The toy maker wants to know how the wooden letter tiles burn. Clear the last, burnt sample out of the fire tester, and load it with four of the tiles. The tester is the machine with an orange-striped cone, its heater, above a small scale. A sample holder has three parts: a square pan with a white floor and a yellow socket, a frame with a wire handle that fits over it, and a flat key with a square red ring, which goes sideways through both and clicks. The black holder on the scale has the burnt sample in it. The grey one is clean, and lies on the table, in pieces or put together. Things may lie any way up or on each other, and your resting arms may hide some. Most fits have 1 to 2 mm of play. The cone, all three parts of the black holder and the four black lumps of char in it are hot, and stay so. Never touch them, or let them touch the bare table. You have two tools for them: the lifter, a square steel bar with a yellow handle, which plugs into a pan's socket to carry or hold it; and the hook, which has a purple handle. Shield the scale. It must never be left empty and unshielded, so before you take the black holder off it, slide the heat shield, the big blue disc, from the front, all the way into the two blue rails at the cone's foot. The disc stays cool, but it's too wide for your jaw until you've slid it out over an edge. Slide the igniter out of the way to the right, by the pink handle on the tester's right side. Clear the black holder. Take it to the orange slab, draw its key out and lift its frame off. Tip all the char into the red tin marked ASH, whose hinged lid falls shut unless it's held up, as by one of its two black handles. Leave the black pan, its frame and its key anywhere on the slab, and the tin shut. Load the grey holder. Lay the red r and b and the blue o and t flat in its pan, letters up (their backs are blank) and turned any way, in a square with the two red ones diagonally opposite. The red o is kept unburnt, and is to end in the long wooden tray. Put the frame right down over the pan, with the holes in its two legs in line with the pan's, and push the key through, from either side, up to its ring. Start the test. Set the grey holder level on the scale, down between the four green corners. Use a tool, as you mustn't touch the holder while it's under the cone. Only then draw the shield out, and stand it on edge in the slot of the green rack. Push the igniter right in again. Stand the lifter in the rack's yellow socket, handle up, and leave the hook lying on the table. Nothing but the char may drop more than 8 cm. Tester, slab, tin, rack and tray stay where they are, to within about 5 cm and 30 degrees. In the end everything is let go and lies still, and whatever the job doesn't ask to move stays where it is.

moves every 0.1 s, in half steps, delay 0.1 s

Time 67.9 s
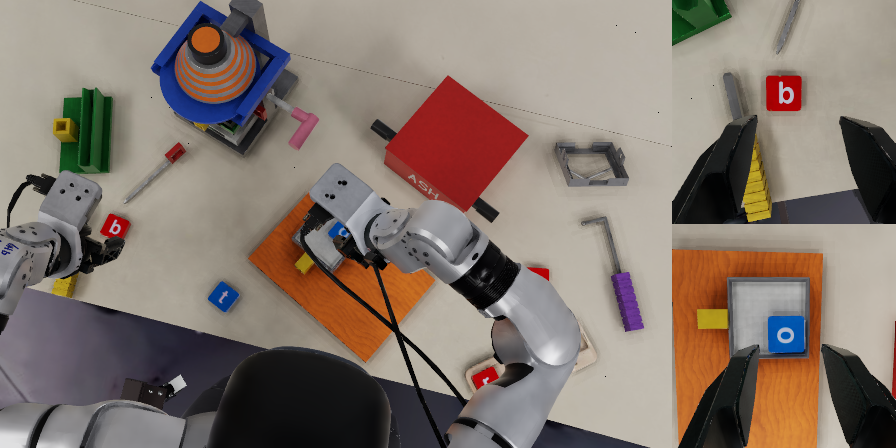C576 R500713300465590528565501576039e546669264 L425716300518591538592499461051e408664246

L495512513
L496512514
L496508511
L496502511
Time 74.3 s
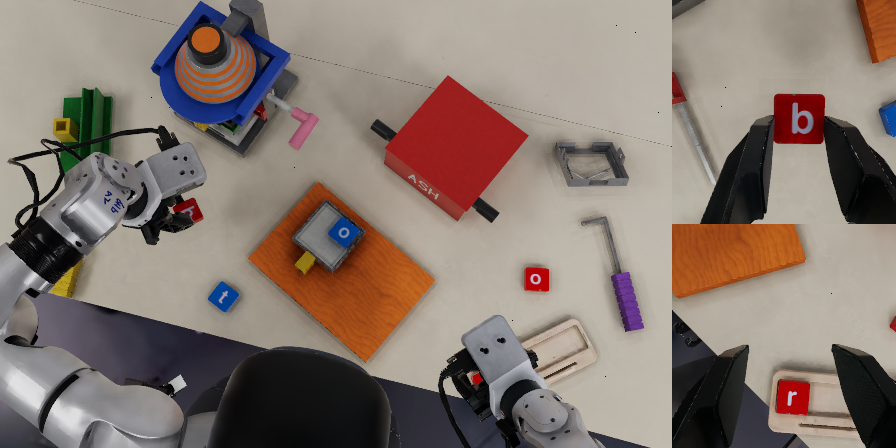C576 R537712263471582550586499552052e557639211 L452715306536593509546491412029e417663267

R507510483493504500500 L501498505
R503506490 L500500504
R503504495
R502502497
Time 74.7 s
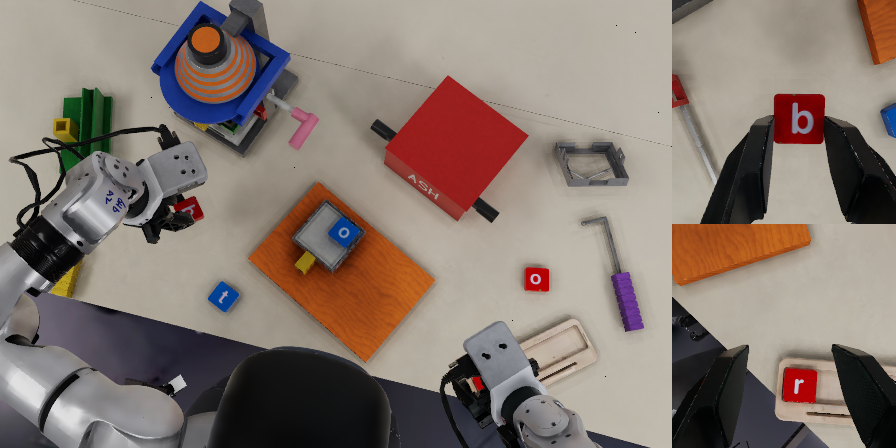C576 R537713260471583547586502550052e557639211 L452715307536593510546492412029e417663267

hold
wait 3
R498500499e500500500
R496502500498496499500e502500504
R488504500497490501500e505502508
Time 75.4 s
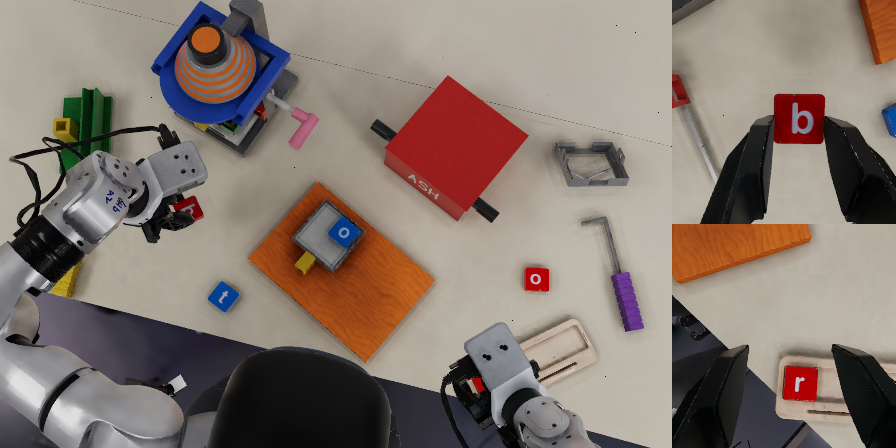C576 R537713260471584547587502550052e557639211 L452715307535593510546492412029e417663267

R483504502497484501500e508504514
R476506502496478502500e510506518
R469508501496474502500e513510521
R464506502497470505500e515514525
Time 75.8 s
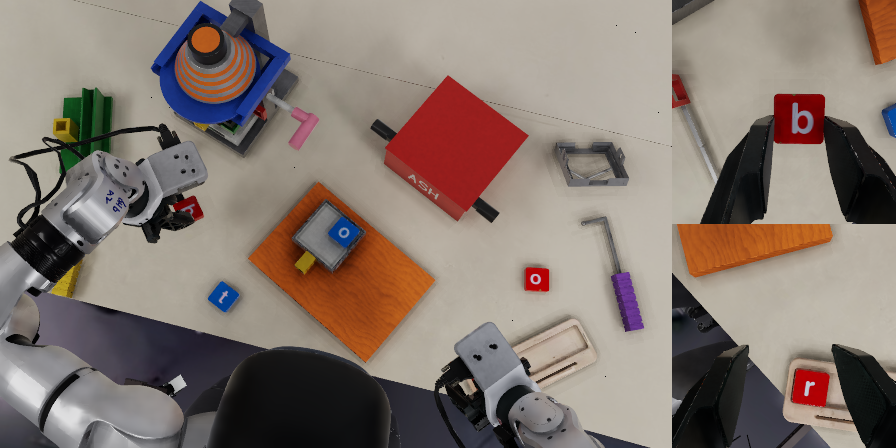C576 R534715259466584541582505558052e558639213 L452715307535593510546492412029e417663267

R460506502499468506500e515516525
R454506503499466509500e517522526
R450504506501466510500e519528527
R449502505502466513500e518532525
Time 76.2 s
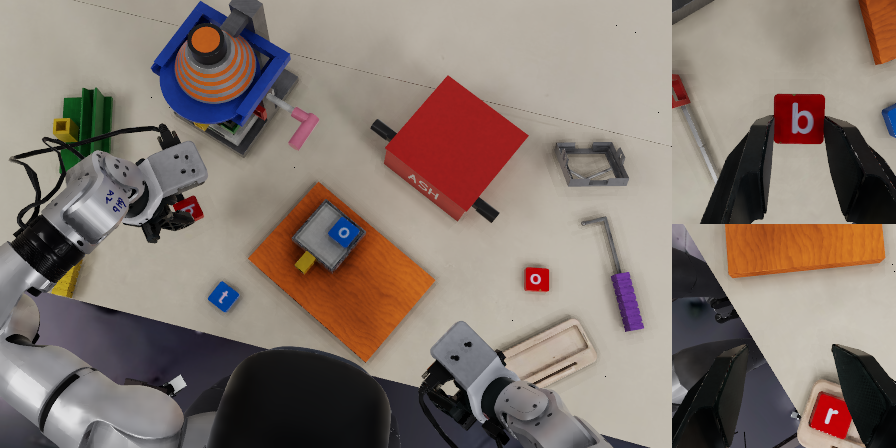C576 R527717258454583532569511571052e561643218 L452715307535593510546492412029e417663267

R447500504504468514500e517536522
R447498504505470515500e515540518
R447494504506472517500e512544514
R448490506508476518500e510550506
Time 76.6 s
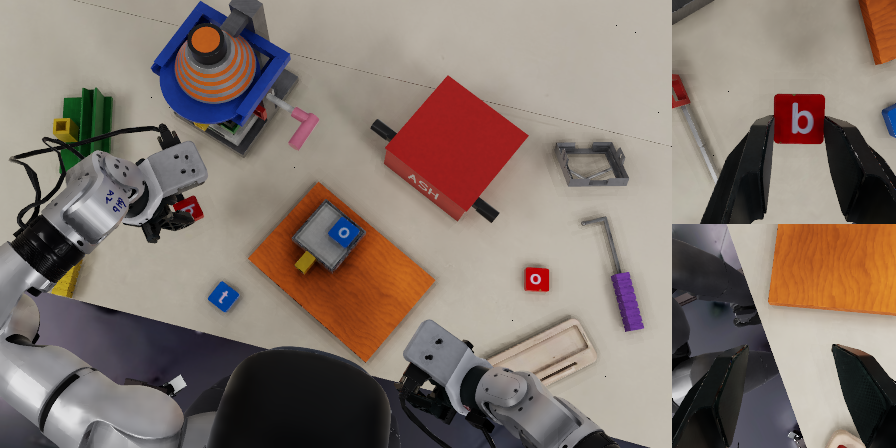C576 R517717258441578523553516583052e564650221 L452715307535593510546492412029e417663267

R452484514512482519500e509556496
R461474531521488519500e505556487
R473468542526492515500e503552483
R482470538524498514500e499550478
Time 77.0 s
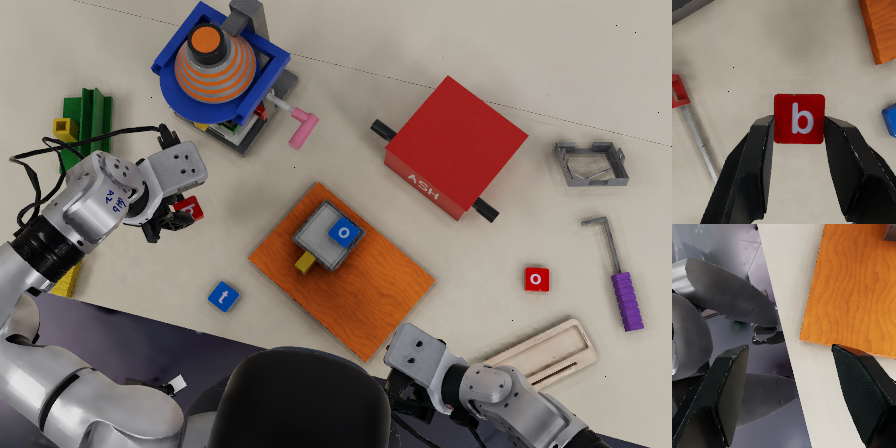C576 R508716258429568519544521588052e565659220 L452715307535593510546492412029e417663267

R494472534521506512500e494548471
R509474533519512511500e490544462
R521474535518518508500e486540457
R535478535517522503500e482534455
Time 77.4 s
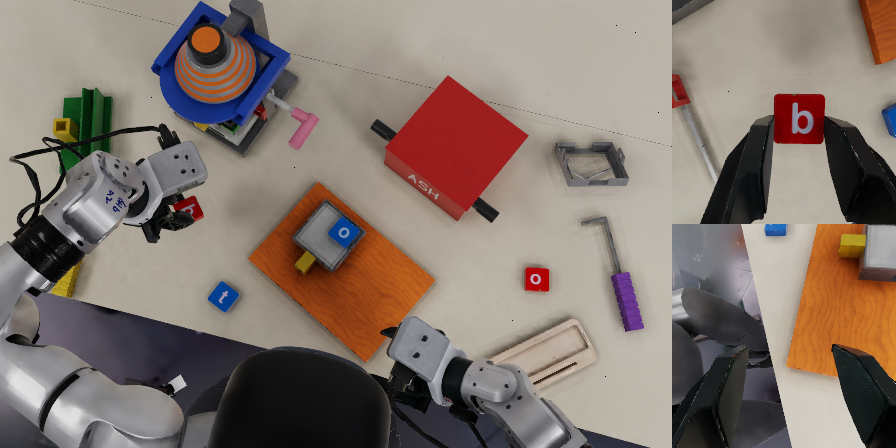C576 R507712263424559529546517587052e564667214 L452715307535593510546492412029e417663267

R547482530514526499500e480528451
R559484523512530495500e475522448
R568488515509534493500e471516446
R577490508506534490500e471510446
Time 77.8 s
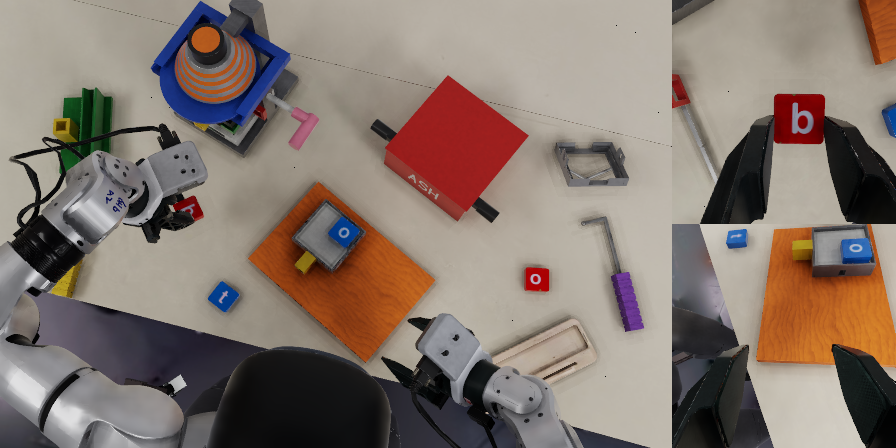C576 R515711266430556544561514578052e560672205 L452715307535593510546492412029e417663267

R581492501504534489500e469504449
R583494493501534487500e468500451
R581496485499534486500e468496456
R578496478497532485500e469494458
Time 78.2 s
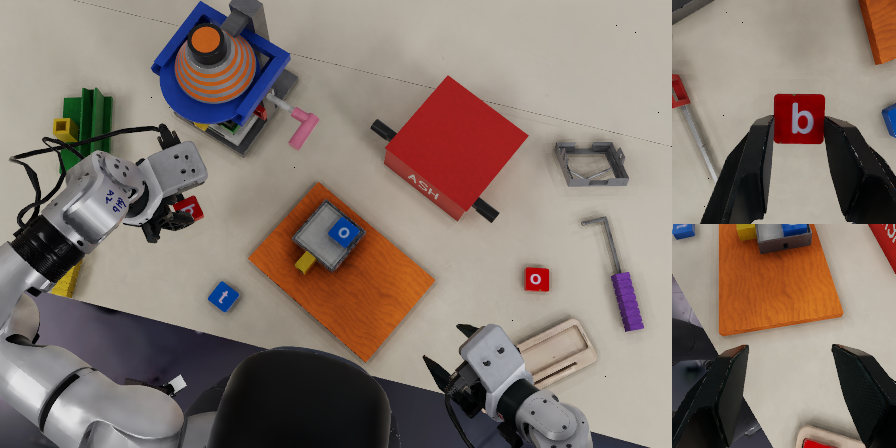C576 R529711265445560558577510563052e554673195 L452715307535593510546492412029e417663267

R571494474496530484500e469490461
R565494473496526484500e473490468
R555494474496522486500e476490474
R544492477497518489500e480492479
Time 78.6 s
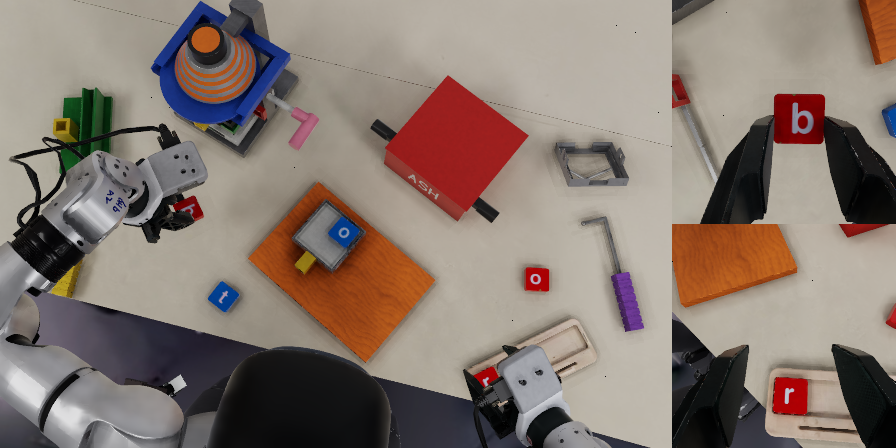C576 R541711260461567564587505548052e549671189 L452715307535593510546492412029e417663267

R534494481498514492500e484492484
R523494488499510495500e490496489
R512496495500506496500e494498494
R505496499
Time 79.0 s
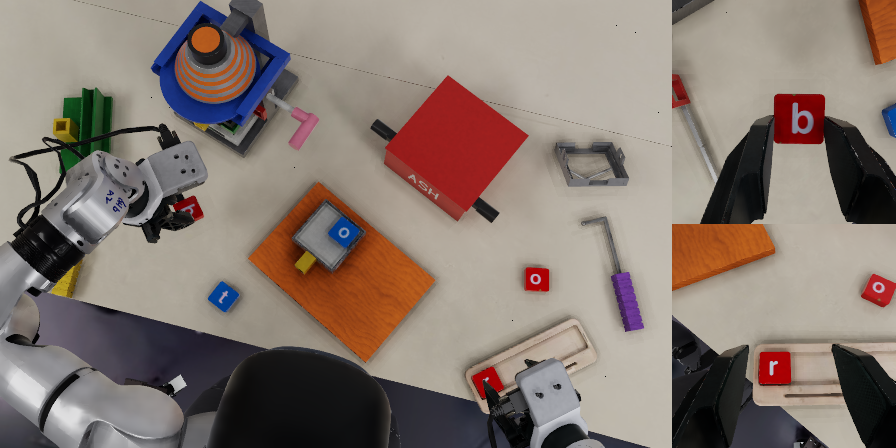C576 R546711257468569565591502542052e547670187 L452715307535593510546492412029e417663267

R503498499
hold
hold
hold
hold
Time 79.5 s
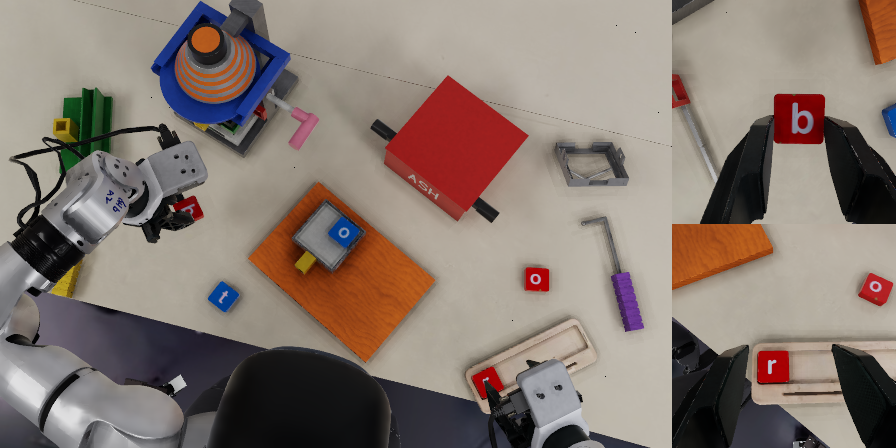C576 R547710257469569565591502542052e547670186 L452715307535593510546492412029e417663267

hold
hold
R498516487490500497500 L522498499502516501490
R498532476482500492500 L542496499503532502490
R497546466474498489500 L555496497504544505490
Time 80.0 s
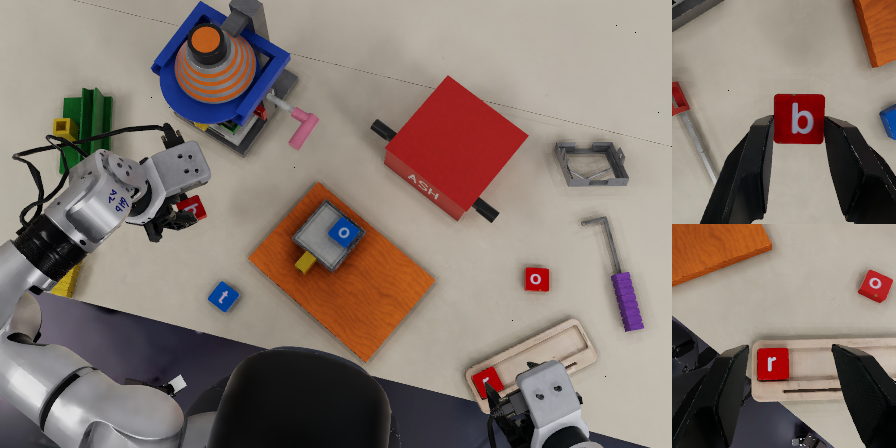C576 R547712256471571563591501541052e546670186 L454715307536593509542493409029e418663269

R496548467472498488500 L551500495505544508490
R497532477482498492500 L551502495504544509490
R497516489490498497500 L551502495502546508490
R498504496 L551500495503546506490
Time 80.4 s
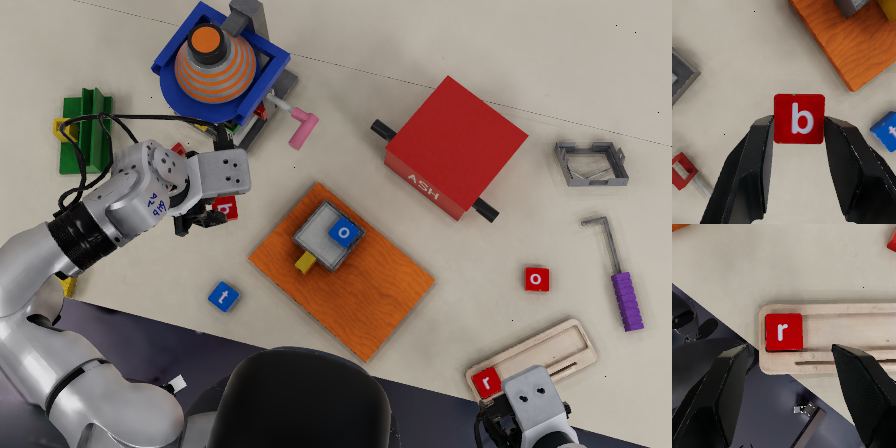C576 R547718251475581553591501541052e547668186 L465713307536593502515497401029e423664274

L548502498503544506490
Re506486501 L550502497505544508490
Re506484501 L551500500505544508490
L551498500505544508490
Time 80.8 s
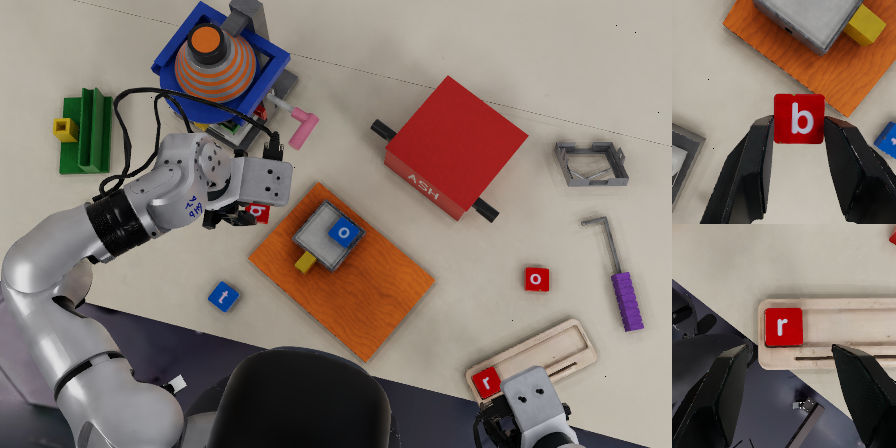C576 R547719251475582552591501542052e548667187 L475713306533594495487499401029e430664279

L551498500505544508490
L551498500505544508490
L550498502503542506490
L531500502502528504490
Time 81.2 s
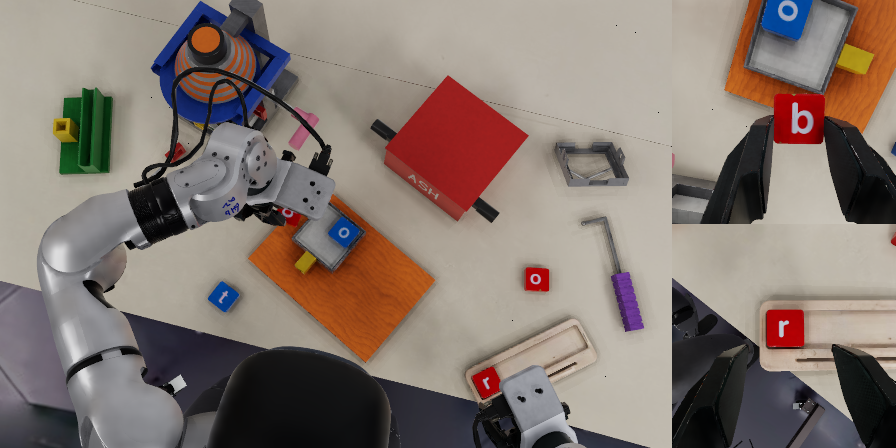C576 R547719251475582552591501542052e548666187 L485712305528595489461500408029e438664283

L526500504502524504490
L527498502504524505490
Re504484500 L531496502505526503490
Re504482500 L521496503503518502490
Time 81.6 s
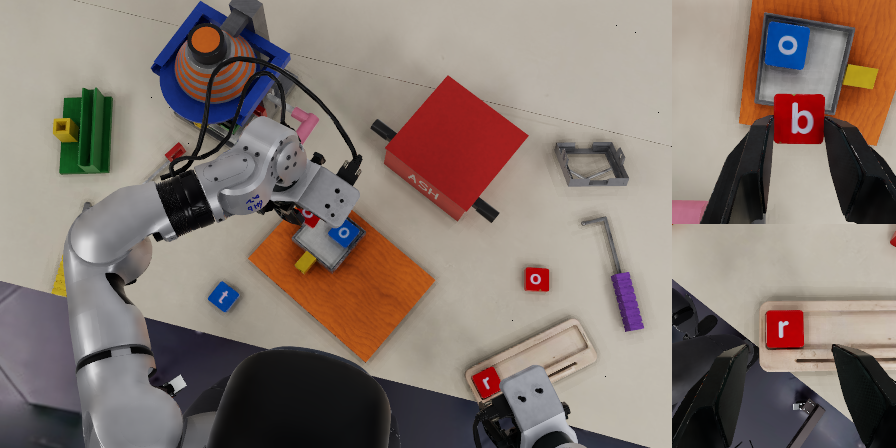C576 R547719251475582552591501542052e548666187 L490713305524596486446501416029e444664285

L515502502502512501490
L512508503502510501490
L512510503502508501490
L512512503502508501490
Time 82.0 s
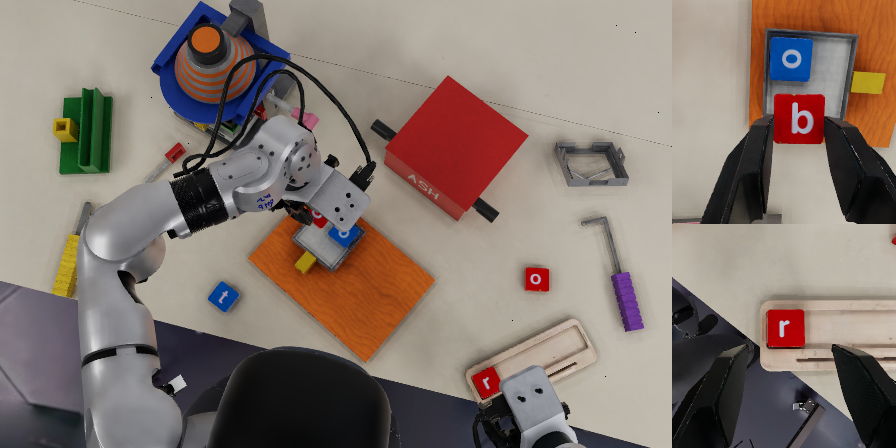C576 R547719251475582552591501542052e549664187 L493714305522596484440501420029e447664286

L511512502502508501490
L508510502502506501490e510492503
L505504503e505490503
Re503488502 L504500500
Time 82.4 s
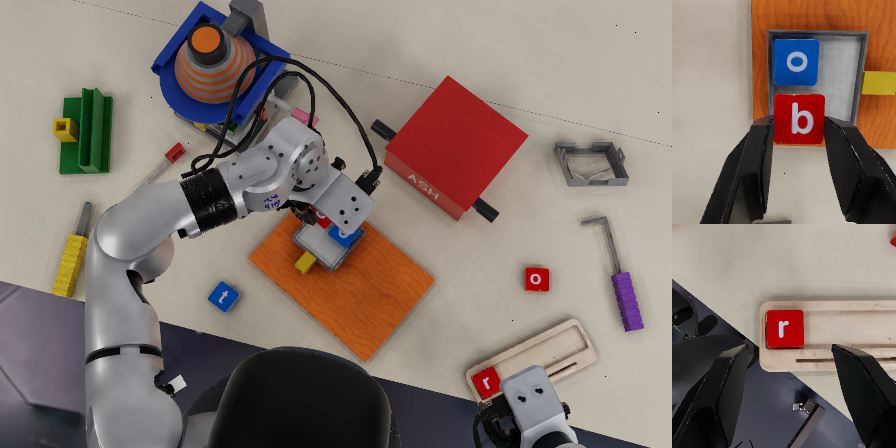C576 R547719251475581552591501542052e549664187 L494716305519597485436501423029e449665286

Re503488502 L505500496
L505498499
L505496499
L504496498
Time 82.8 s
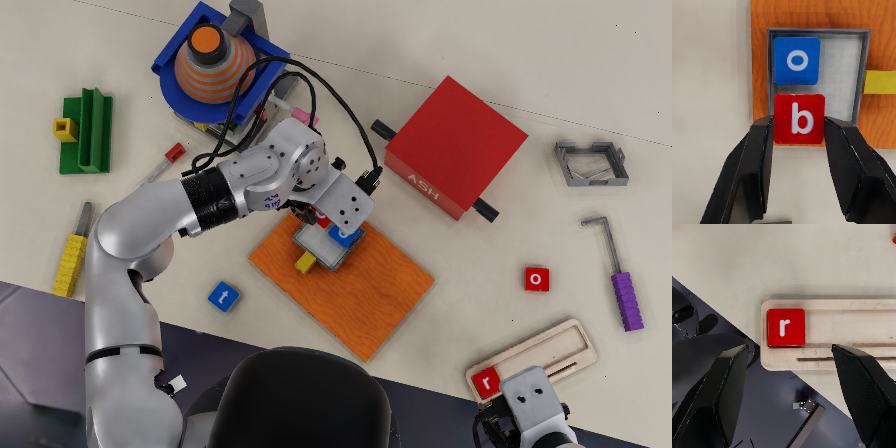C576 R547719251475582552591501542052e550663187 L494716305519597485436501423029e449664286

L504498498
hold
hold
hold
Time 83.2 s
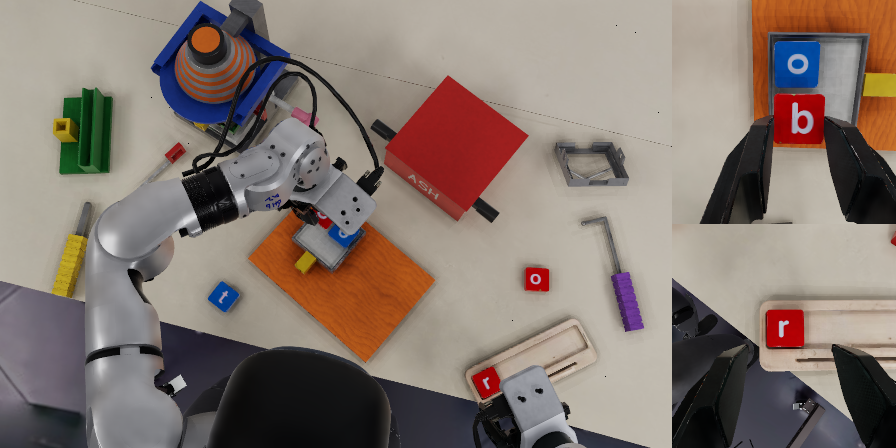C576 R547719251475582552591501542052e550663187 L494716305520597485436501423029e449664286

hold
L499508502503500502490
L498518503504500505490
L498520503504500505490
L495520504
L492514505
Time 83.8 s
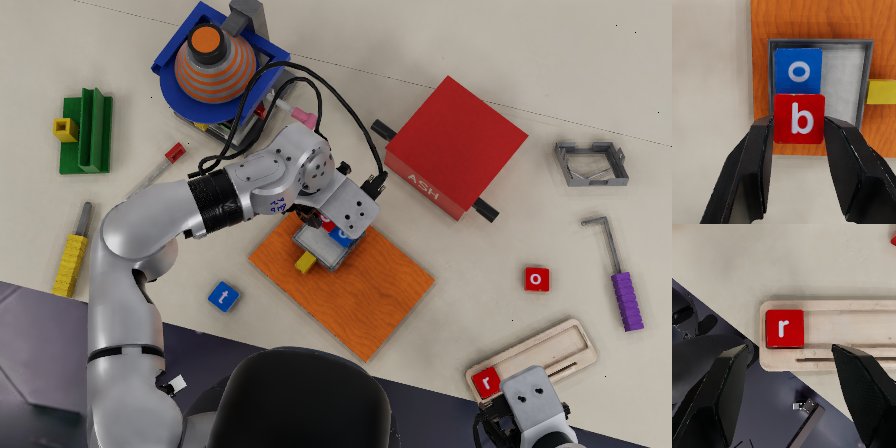C576 R547719251475582552591501542052e550662187 L495718305519597485436501423029e450665286

L494510503
L500506500
L502508497
L506508494
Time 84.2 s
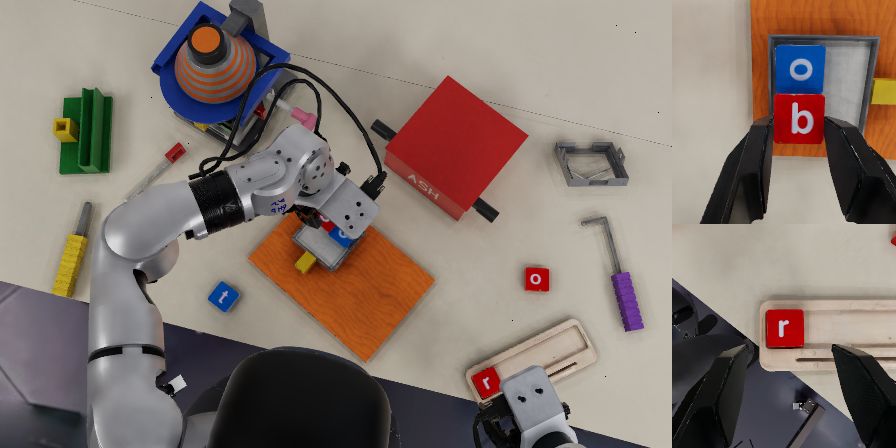C576 R547719251475582552591501542052e550662187 L495719305519597485436501423029e451665286

L506506494
L503506495
L499506497
L498506499
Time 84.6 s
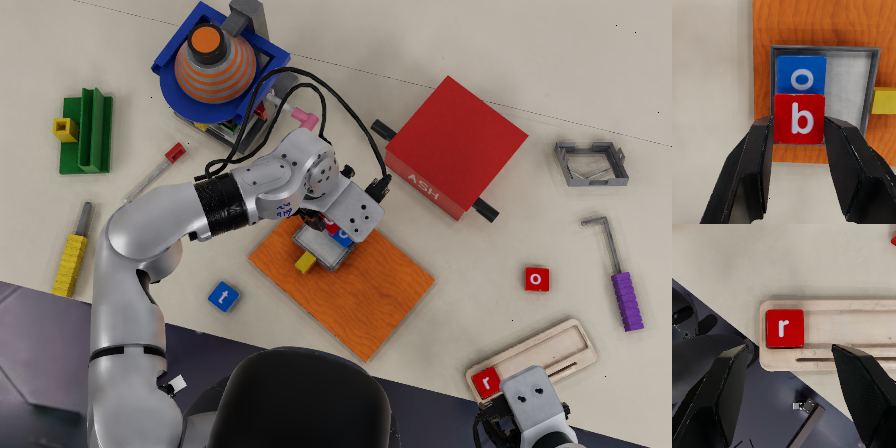C576 R547719251475582552591501542052e550662187 L497719304519597486437501423029e451665286

L497506498
L497506498501500503514
L497506498501500503510
L497506501501500503506
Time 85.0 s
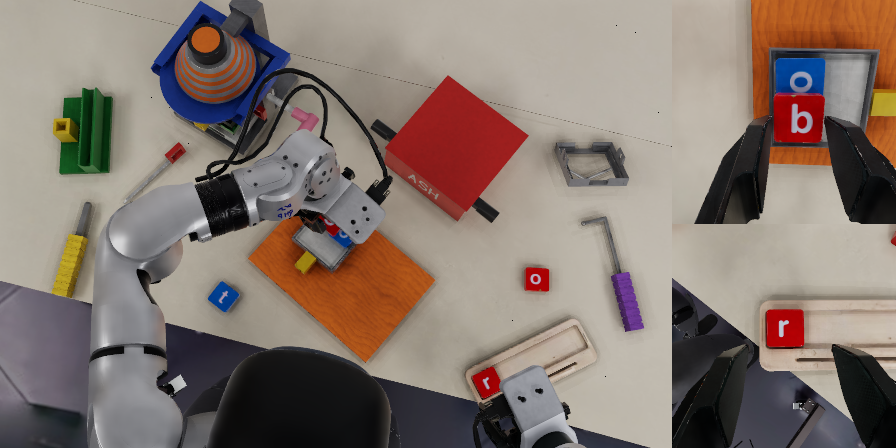C576 R547719251475582552591501542052e550662187 L497719303518597486437501423036e451666286

hold
hold
hold
L497484501
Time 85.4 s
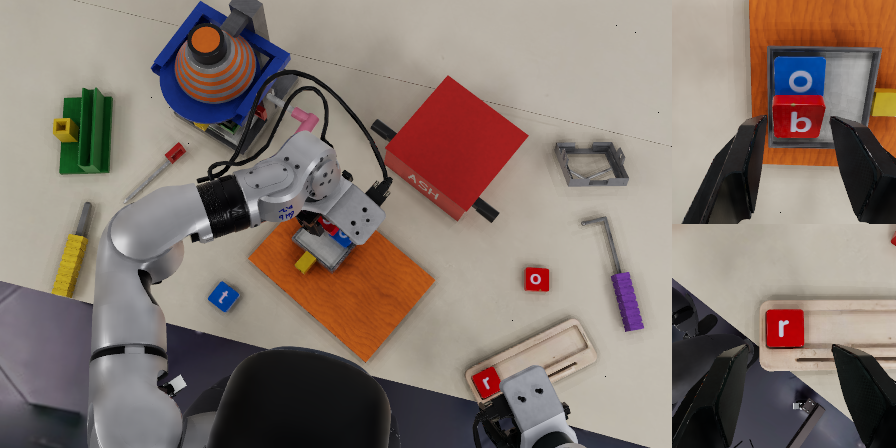C576 R547719251475582552591501542052e550662187 L496720304518597486436501423039e451666286

L496468502
L499454502
L503450499
L503468499
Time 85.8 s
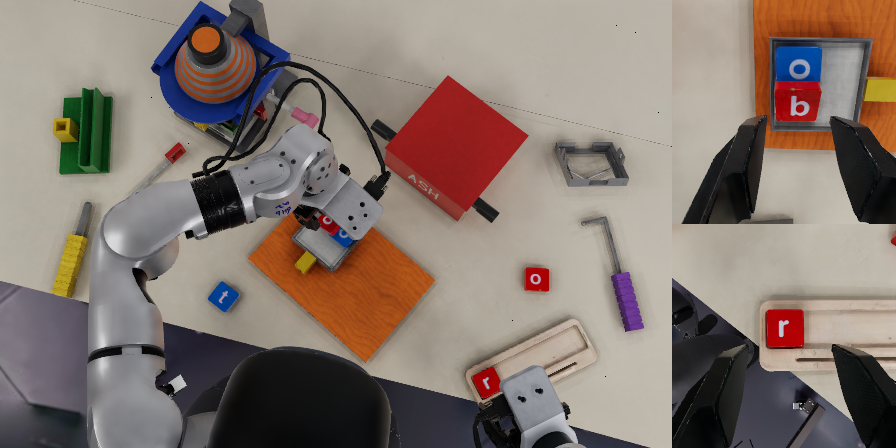C576 R547719251475582552591501542052e550662187 L495715305517598488436501423039e451663287

L505484496
L504492498
L504492498
L505494499
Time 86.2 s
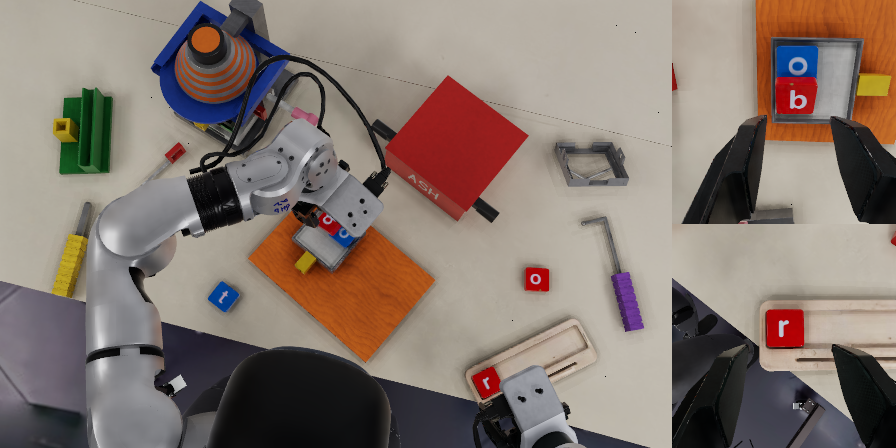C576 R547719251475582552591501542052e550662187 L495713305516598488436501423039e450662287

L505494499
L503496499
L503496499
hold
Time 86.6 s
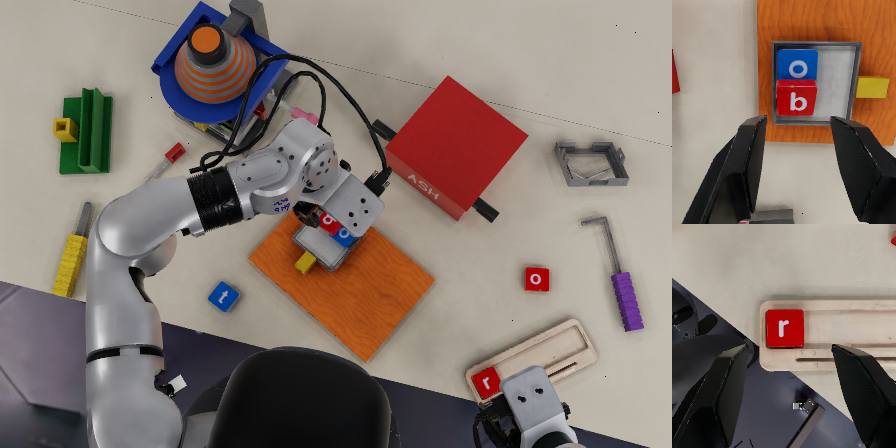C576 R547719251475582552591501542052e550662187 L496712304517598487436501423039e450662287

hold
hold
hold
L514506488502500501461
L529510475502500504461
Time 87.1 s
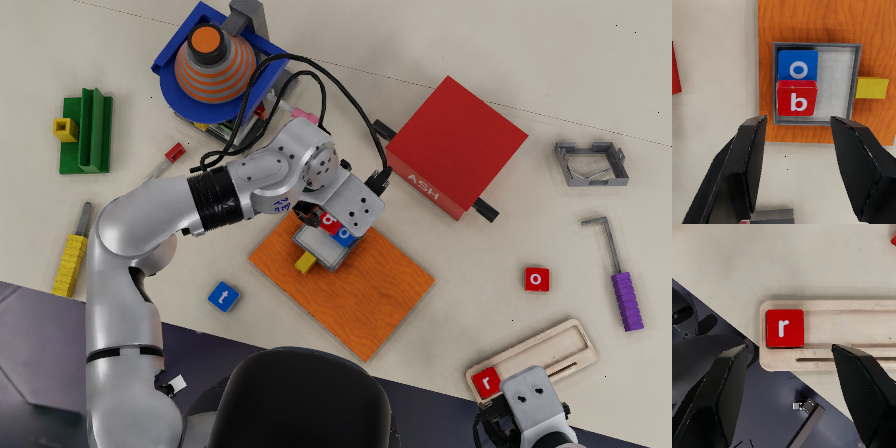C576 R547719251475582552591501542052e550662187 L496712304517598487436501423032e451662287

L531518472504500505476
L522526478504500505500
L511530490
L502534497
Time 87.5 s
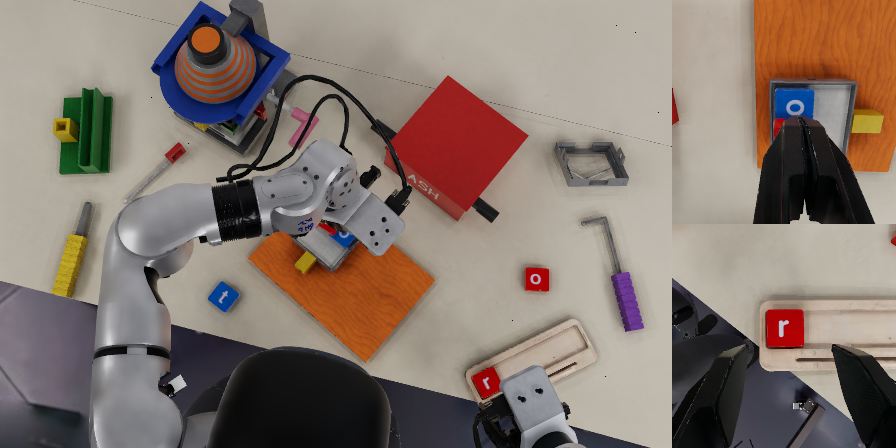C576 R547719251475582552591501542052e550662187 L501714299516598487436500423000e454663287

L495532504
L495528504
L498518503
L498510503
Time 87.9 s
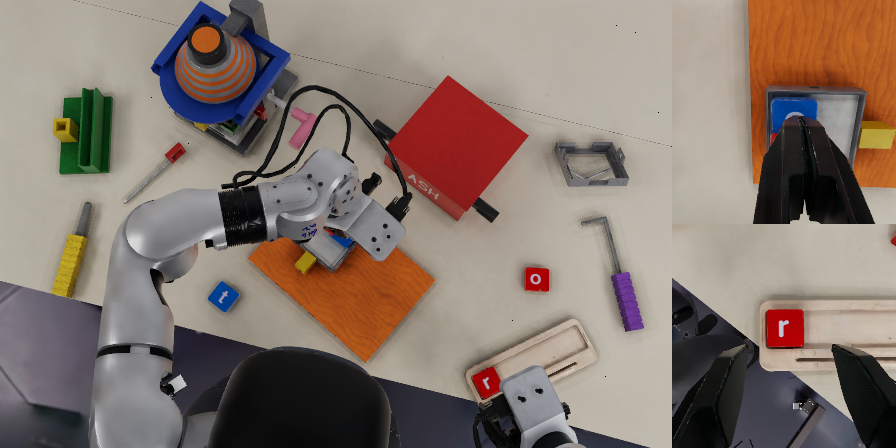C576 R547719251475582552591501542052e550662187 L501719299516598487437500422000e455665287

L496506502
L496506502
L492506505
L489506507
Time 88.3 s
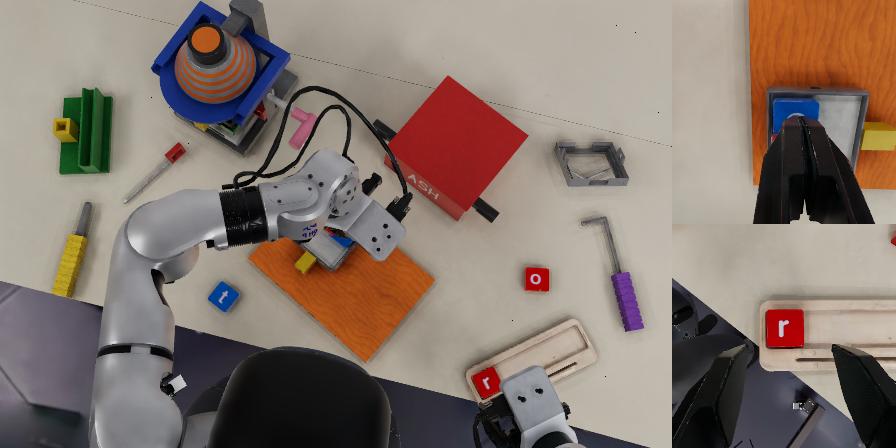C576 R547719251475582552591501542052e550662187 L501719299516598487437500423000e455666287

L488504509
L488504509
L488504509
L488504509
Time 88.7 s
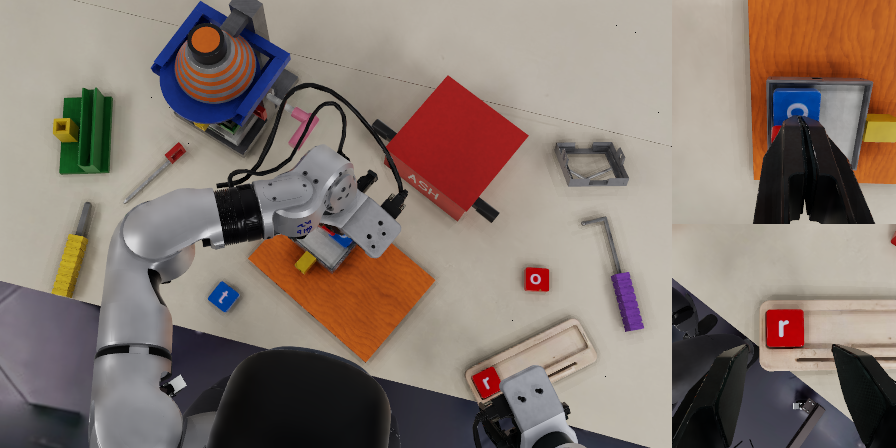C576 R547719251475582552591501542052e550662187 L500719300516598487436500423000e454666287

L488504509
L486504508
L490504506
L494504503
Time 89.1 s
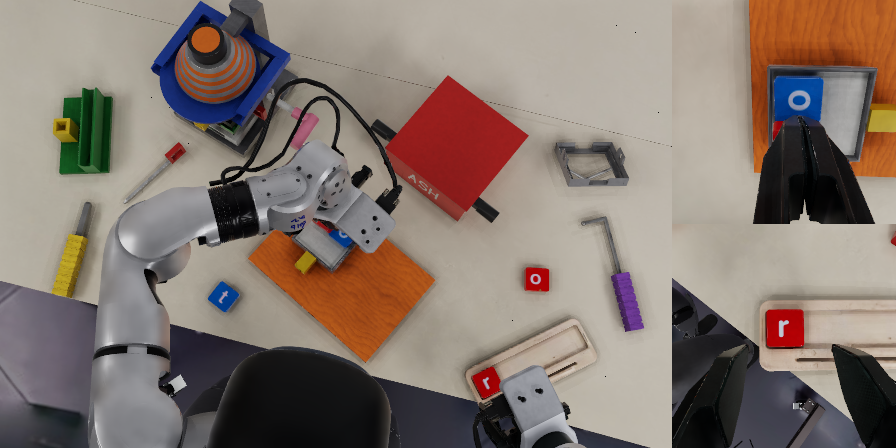C576 R547719251475582552591501542052e550662187 L499719302516598488436501423000e453666287

L500496500
L502488497
L501472498
L500458500
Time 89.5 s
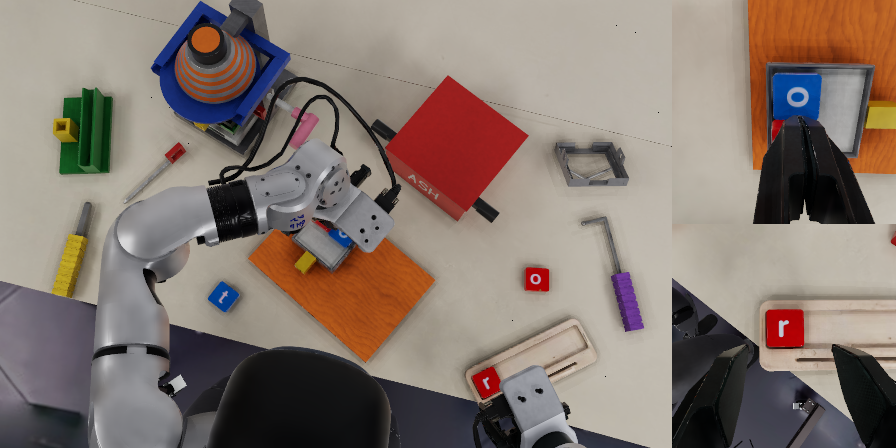C576 R547719251475582552591501542052e550662187 L498718302515598488436500423000e453665287

L499468502
L499486497
L500496496
hold
